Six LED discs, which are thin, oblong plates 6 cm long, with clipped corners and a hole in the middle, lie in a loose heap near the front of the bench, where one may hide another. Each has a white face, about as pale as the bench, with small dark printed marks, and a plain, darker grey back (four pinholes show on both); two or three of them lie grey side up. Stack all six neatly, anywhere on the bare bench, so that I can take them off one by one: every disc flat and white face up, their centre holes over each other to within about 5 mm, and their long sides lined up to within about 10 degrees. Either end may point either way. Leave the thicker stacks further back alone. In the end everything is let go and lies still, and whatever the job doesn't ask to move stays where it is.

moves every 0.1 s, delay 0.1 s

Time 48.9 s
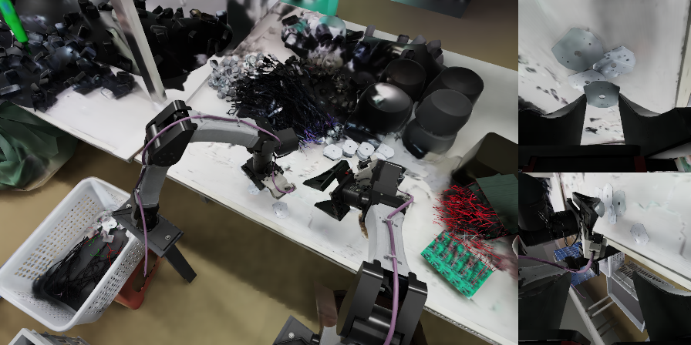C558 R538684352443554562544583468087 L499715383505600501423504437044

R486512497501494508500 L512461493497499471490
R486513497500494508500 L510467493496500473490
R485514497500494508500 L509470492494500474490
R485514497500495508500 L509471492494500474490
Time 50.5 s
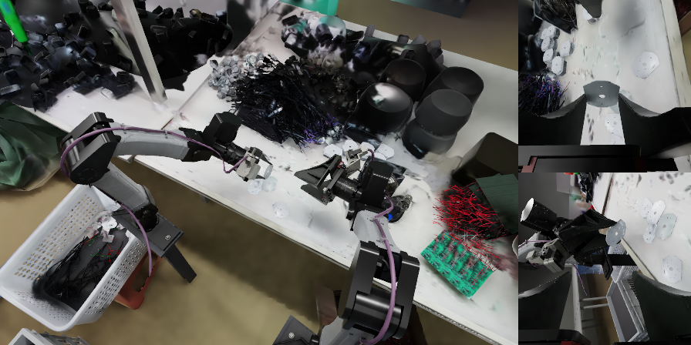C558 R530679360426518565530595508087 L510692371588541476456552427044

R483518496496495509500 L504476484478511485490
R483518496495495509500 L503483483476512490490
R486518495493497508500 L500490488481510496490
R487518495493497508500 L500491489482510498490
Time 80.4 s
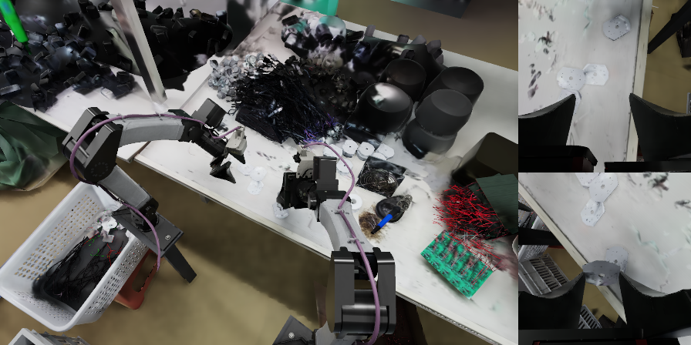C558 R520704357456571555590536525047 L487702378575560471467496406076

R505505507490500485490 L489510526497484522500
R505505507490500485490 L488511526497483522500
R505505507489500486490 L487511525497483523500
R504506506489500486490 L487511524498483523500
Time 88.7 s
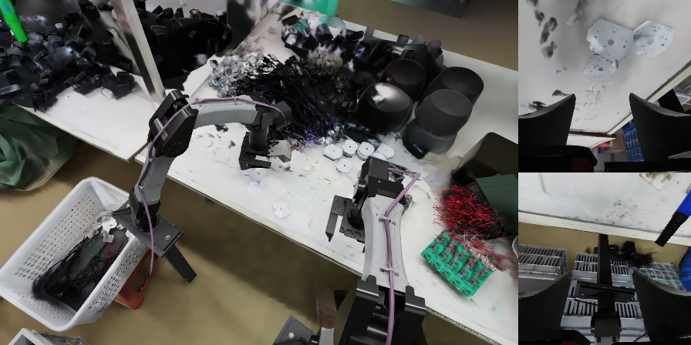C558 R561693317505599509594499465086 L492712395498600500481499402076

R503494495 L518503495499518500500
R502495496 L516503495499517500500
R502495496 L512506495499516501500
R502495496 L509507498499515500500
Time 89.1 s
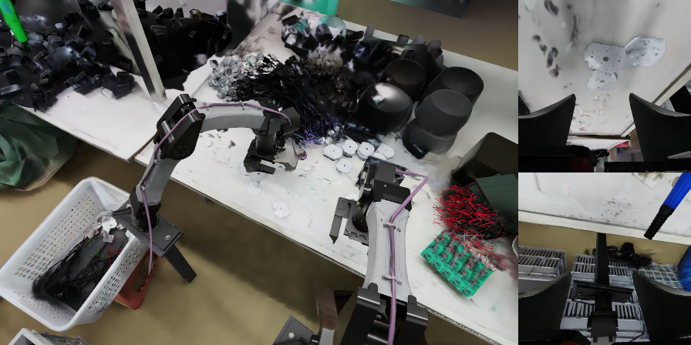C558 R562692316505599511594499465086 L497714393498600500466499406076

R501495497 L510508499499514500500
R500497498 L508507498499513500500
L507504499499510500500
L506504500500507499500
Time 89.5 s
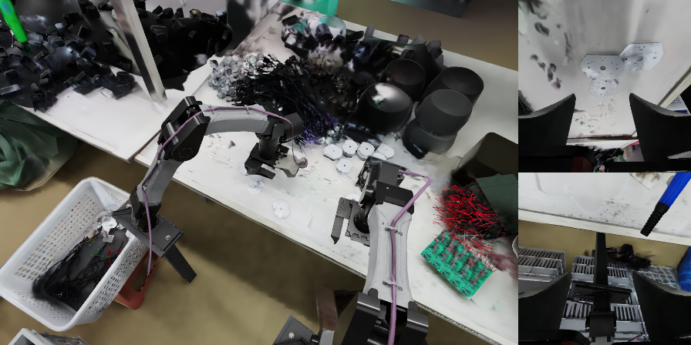C558 R562691315506599513594499466086 L499716392496600499455497411076

L505506500500504499500
L503508499
L501510497
L499509497
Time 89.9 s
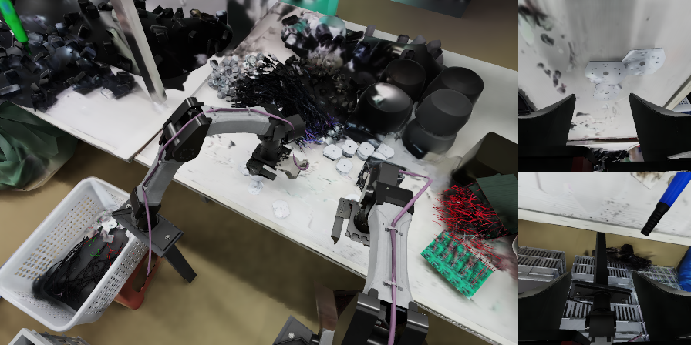C558 R562691315505599513594499466086 L501717392498600500452499412076

L496508496
L495507497
L495507497
L495506497
L495506497
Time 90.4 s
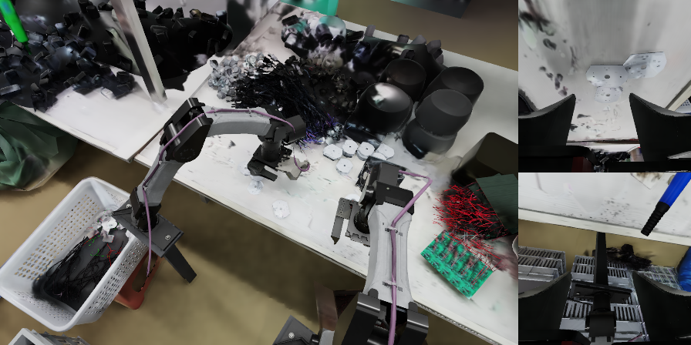C558 R562691315505599513594499466086 L502718392498600500451499413076

L495505498
L497503499
L499502499
hold
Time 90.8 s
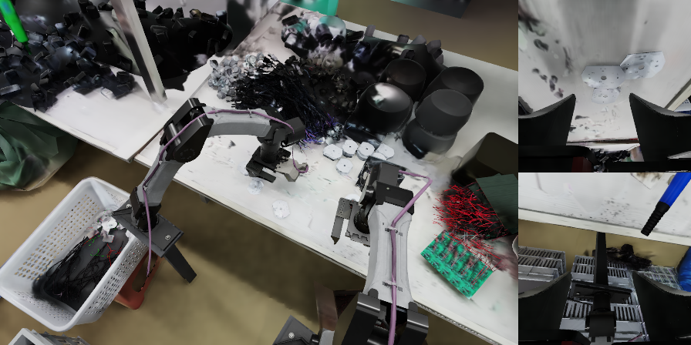C558 R562691315505599513594499466086 L501719391497600499451497413076

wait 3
L502505497
L503509495
L503511493
L502509494
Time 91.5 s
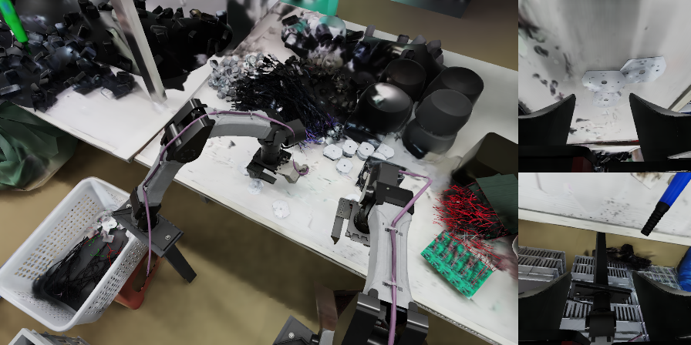C558 R562691315505599513594499466086 L502721391497600499450498414076

L501507496
L501507498
L500508499
L500509499
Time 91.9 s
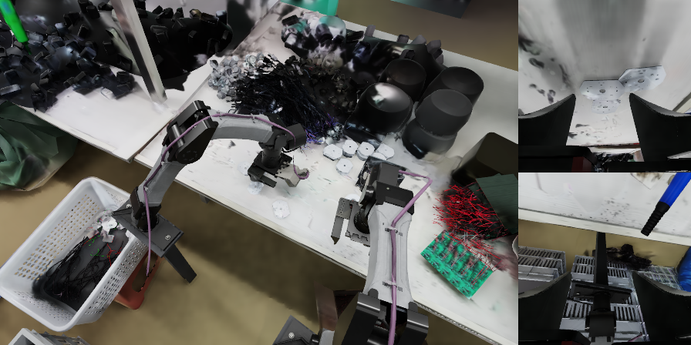C558 R562691315505599513594499466086 L502724390497600499449498414076

L500507499
L500503499
L500503499
L500503499
L500503499
L500503499
L500503499
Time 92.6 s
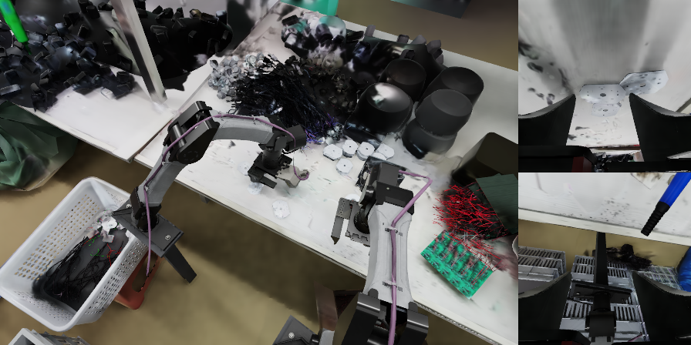C558 R562691315505599513594499466086 L502725390497600499449498414075

L499503499
L499503499
L499503499
L499503499
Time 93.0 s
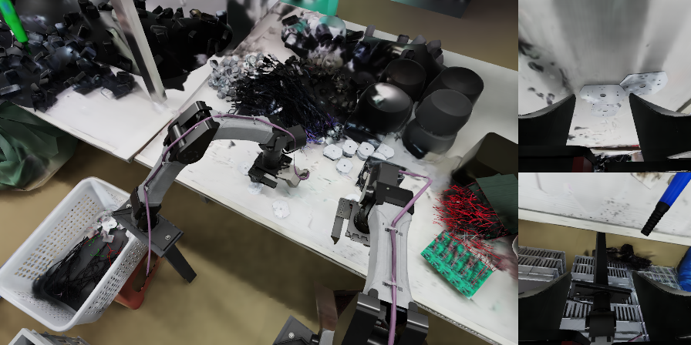C558 R562691315505599513594499466086 L502725390497600499451498413075

L499503499499500501478
L500503499499500501478
L499503499499500501488
L500502499499500501493
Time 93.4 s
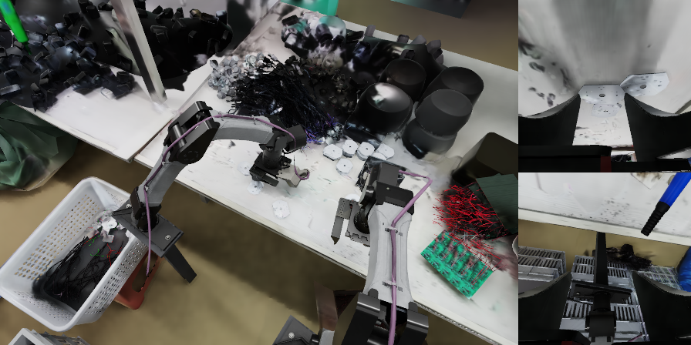C558 R562691315505599513594499466086 L503725390497600500451499413061

L504494501498500501493
L508486503498500501493
L510474504499494500490
L512462505501488497490
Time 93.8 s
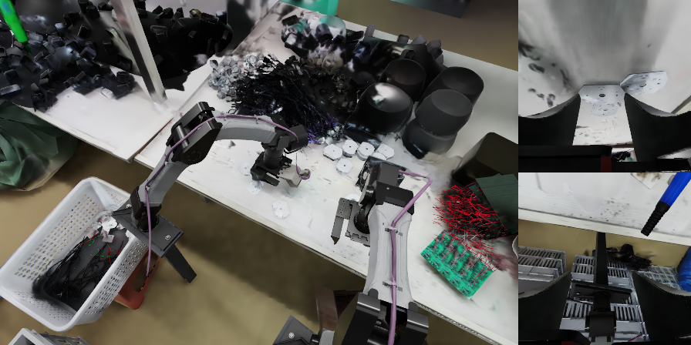C558 R562691315505599513594499466086 L503725390494600498451495413061

L517458494503483495490
L521460482504481494490
L519467477503483495490
L520472469503483496490
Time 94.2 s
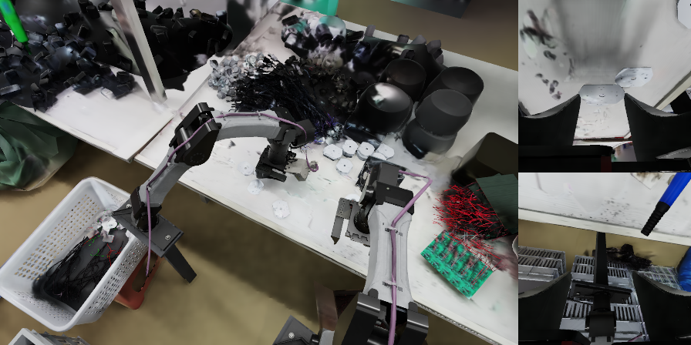C558 R562691315505599513594499466086 L506717387494600498464496407061

L521475467503481496490
L517479473503483496490
L517482472503481496490
L517482471503478496490
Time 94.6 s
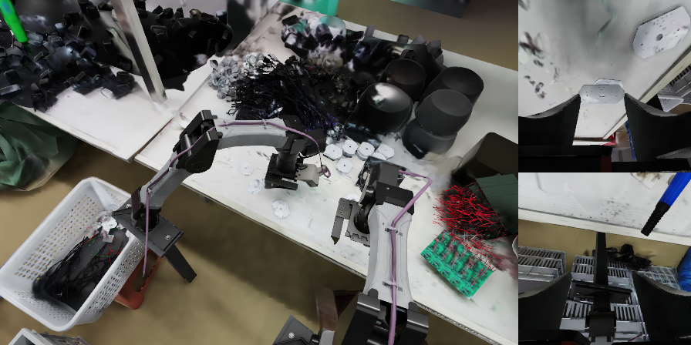C558 R562691315505599513594499466086 L512714376495600499477497403061

L519483470503476496490
L517484471503476496490
L513485480503481496490
L510488485502482497490
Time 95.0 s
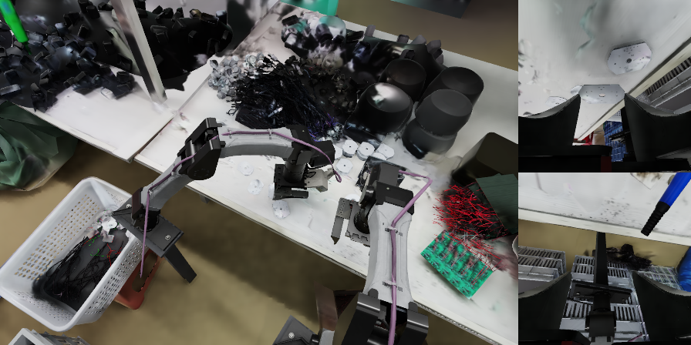C558 R562691315505599513594499466086 L516713365497600499497499400061

L510490489502484496490
L510491490502485496490
L508491491502488497490
L508490494502491497490
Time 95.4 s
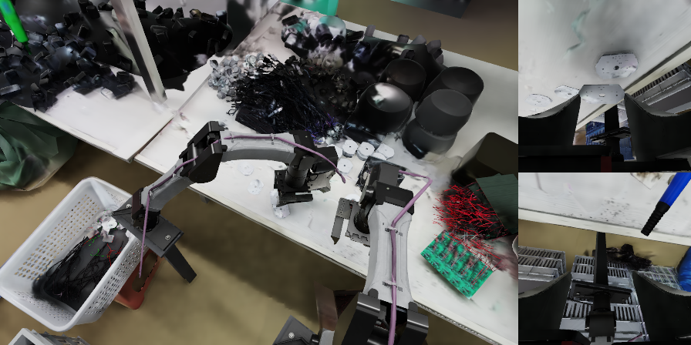C558 R562691315505599513594499466086 L517714361496600499512500401061

L507492497502494496490
L508492499502497496490
L507493499502498496490
L504496498502499497490
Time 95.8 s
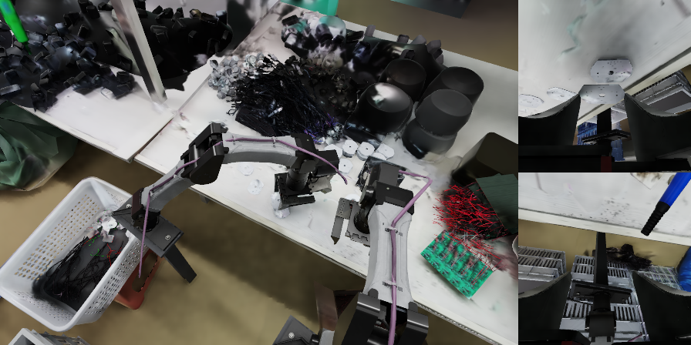C558 R562691315505599513594499466086 L518716359496600500517500401061

L503496499502499497490
L500494500
L501491501
L502490502
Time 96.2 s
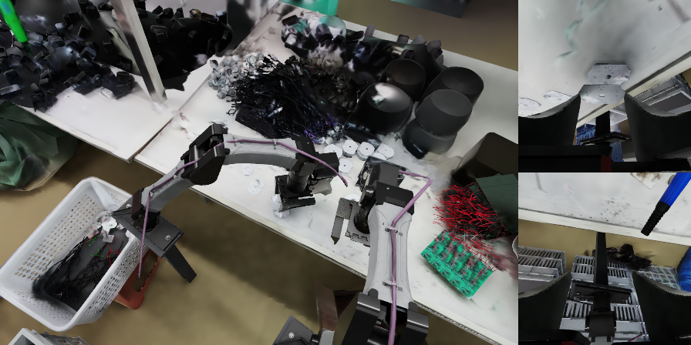C558 R562691315505599513594499466086 L519717359497600500518500402061

L502490502
L502490502
L502490502
L502490502
L502490501
L502490501
L502491501
L502491501
L502492501
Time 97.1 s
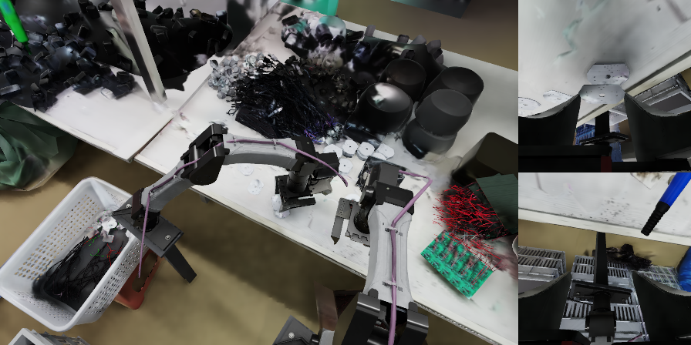C558 R562691315505599513594499466086 L519717358497600500518500402061

L501495501
L500498501
hold
hold
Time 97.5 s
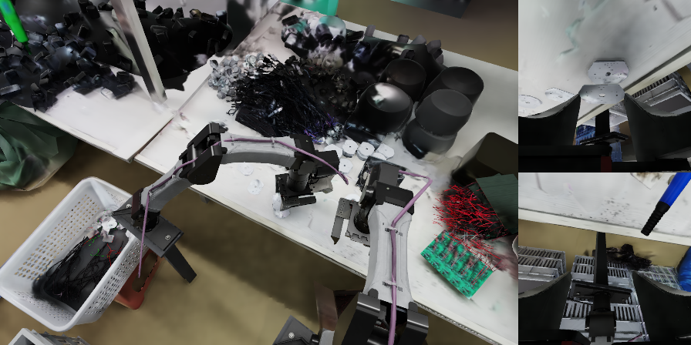C558 R562691315505599513594499466086 L519715359499600501518501402061

L501506497
L503511495
L503515494
L501518494
L498520495
L497519496499500503490
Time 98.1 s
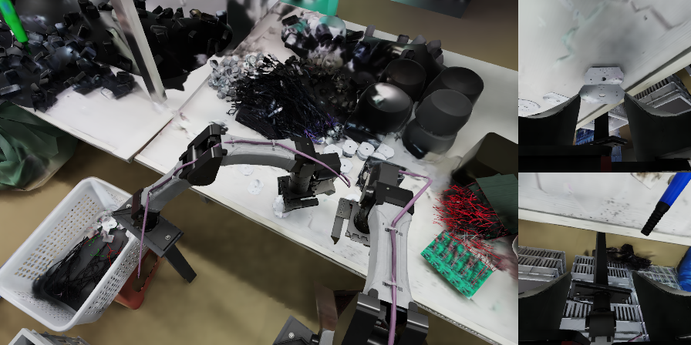C558 R562691315505599513594499466086 L522716357502600501518501402061

L495521498499500504490
L495523498499500504490
L494524499499500504490
L494524499499500505490
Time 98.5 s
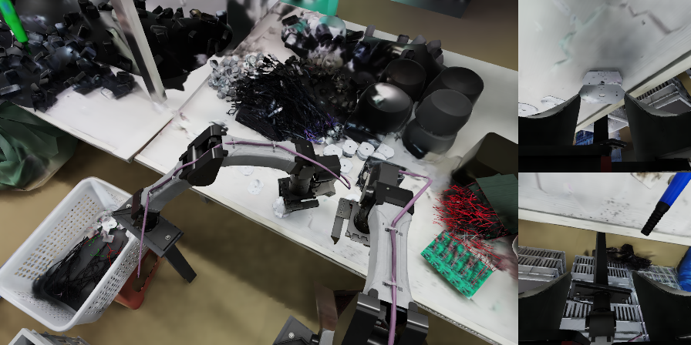C558 R562691315505599513594499466086 L522718357503600501518501402061

L493522498499500505490
L494520498499500505490
L494520499499500505490
L494519499499500505490
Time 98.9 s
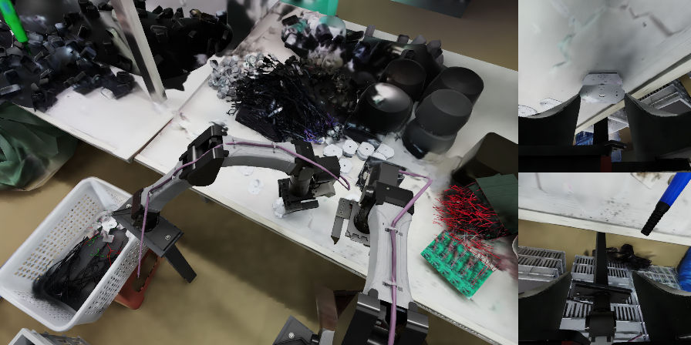C558 R562691315505599513594499466086 L522719356503600501518501402061

L494519499499500505490
L494519499499500505490
L494519499499500505490
L495516499499500504490
L497508499
hold
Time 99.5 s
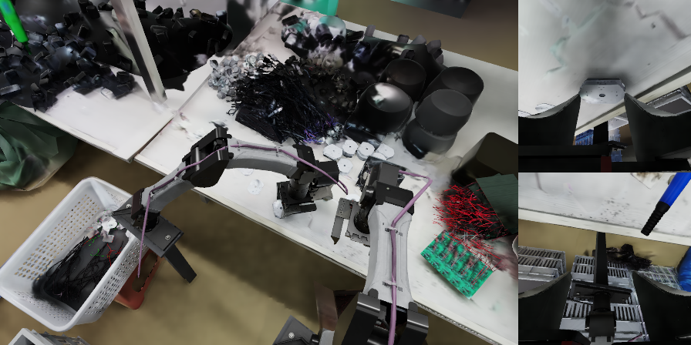C558 R562691315505599513594499466086 L521723356499600501518501402061

hold
hold
L501499500500500500520
L501499500500500500520
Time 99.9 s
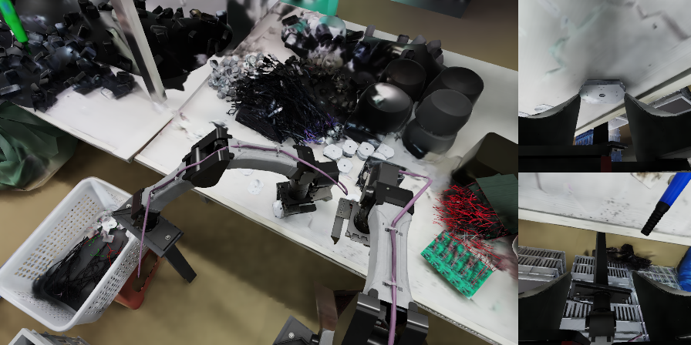C558 R562691315505599513594499466086 L520724356499600501518501402063

L501499500500500499514
hold
hold
hold
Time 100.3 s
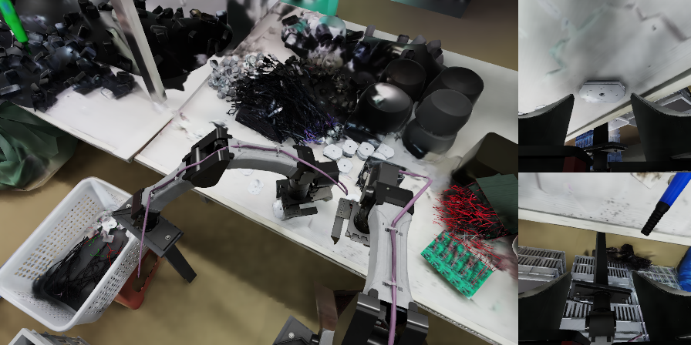C558 R562691315505599513594499466086 L521724356499600501518501402080

L504490500
L509482501
L513470501500494499500
L514465502500488498500
L499474510500481498500
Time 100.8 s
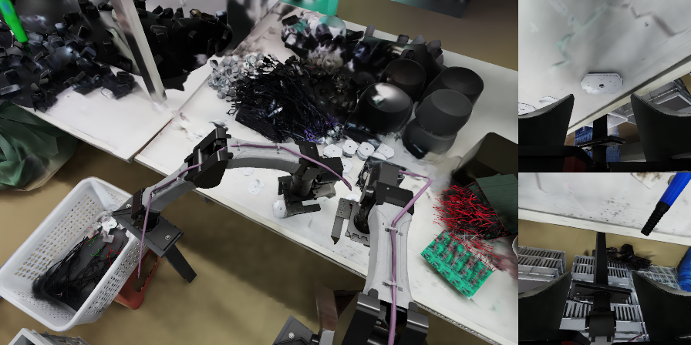C558 R562691315505599513594499466086 L522717356498600501520501402080

L486483520501476498500
L471489526500473500478
L471483534501471496478
L474482532501471495487
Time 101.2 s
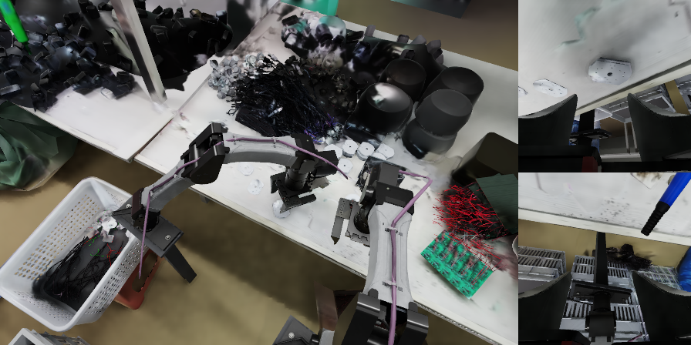C558 R562691315505599513594499466086 L516716360494600500540502408064

L476484527501472495500
L478489523501472496500
L479492521501472497500
L481493521501471497500
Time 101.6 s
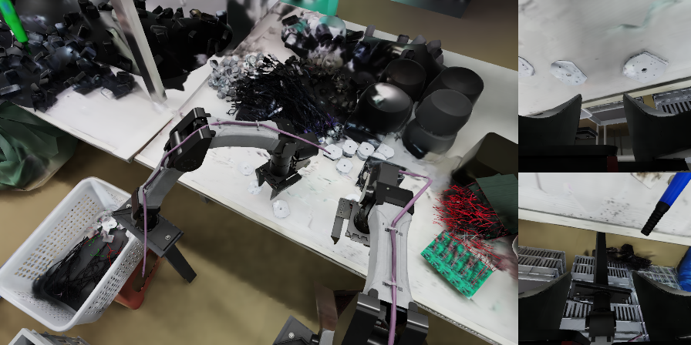C558 R562691315505599513594499466086 L507715368496600500564503423058

L484494519501472497500
L490492514501479497500
L493494512502482497500
L495496511502483496500
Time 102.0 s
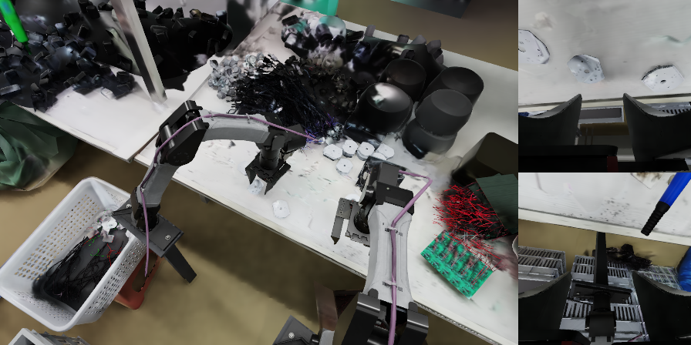C558 R562691315505599513594499466086 L502717373495600499581504441058

L494497511502483496500
L494495511501485497500
L497494509501490497500
L499495508501494496500
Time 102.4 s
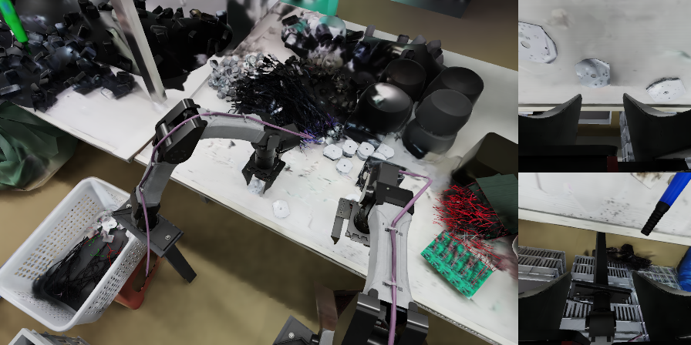C558 R562691315505599513594499466086 L500720374495600499588504452058

L500496508501496496500
L499497508501497497500
L500495508501497497500
L499494507501498497500
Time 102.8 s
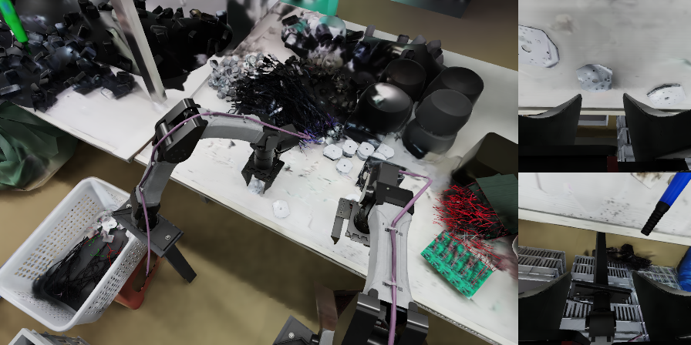C558 R562691315505599513594499466086 L500722375496600499589503455058

L499493507501498497500
L499492506501498497500
L500491507501498497500
L500491507501498497500
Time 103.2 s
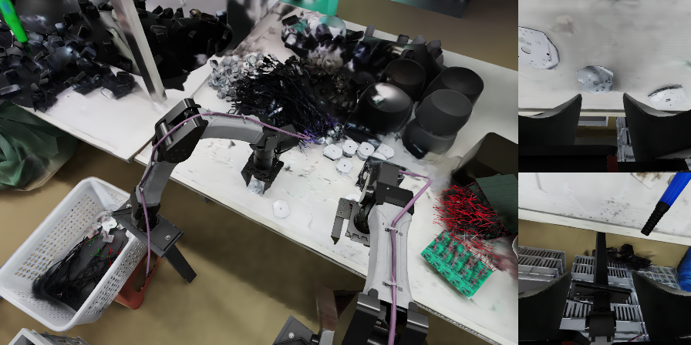C558 R562691315505599513594499466086 L499722375496600499589503455058

L501491506501498497500
L501493503
L501497500
hold
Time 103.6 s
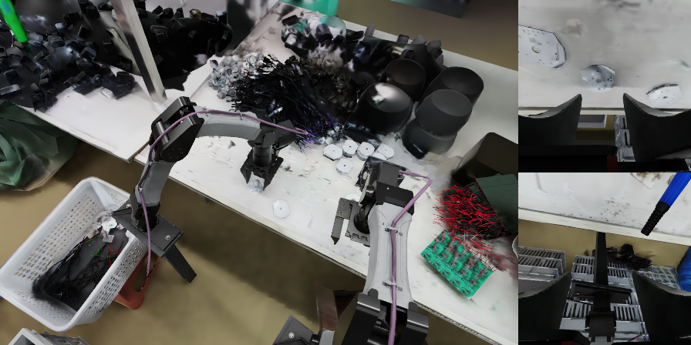C558 R562691315505599513594499466086 L499720377499600500590501456058

hold
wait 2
L498505503
L497509505
L495511506500500499500
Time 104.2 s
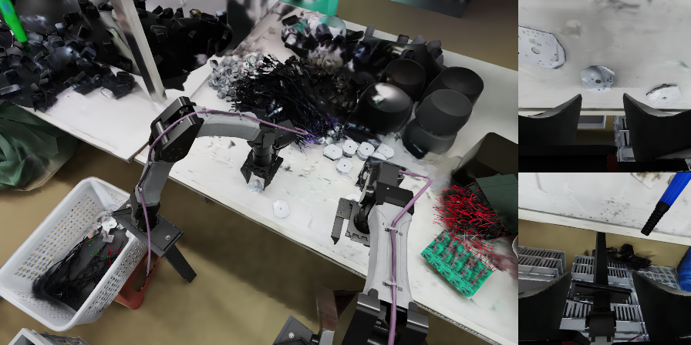C558 R562691315505599513594499466086 L499720377499600501590501457058

L495509504
L496508502
L499507501
L500508501
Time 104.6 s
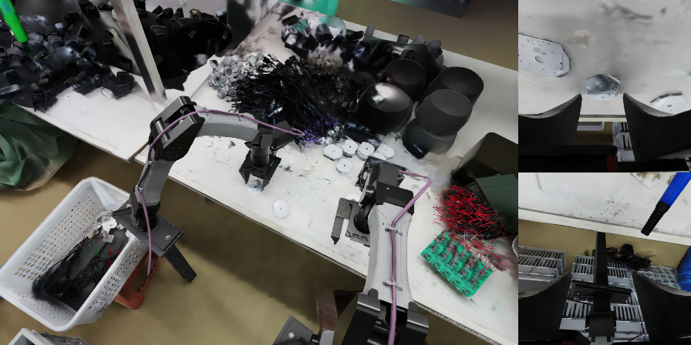C558 R562691315505599513594499466086 L499723378500600501591500459058

L499510501
L498510500
L498509500
L497509500499502502500
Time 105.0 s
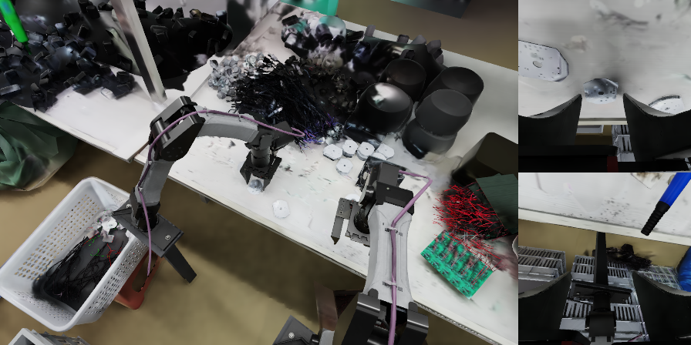C558 R562691315505599513594499466086 L499724379502600502591499459058

L497508500499502502500
L497508499499502503500
L496508499498502503500
L497508499498502503500
L497508499499502503500
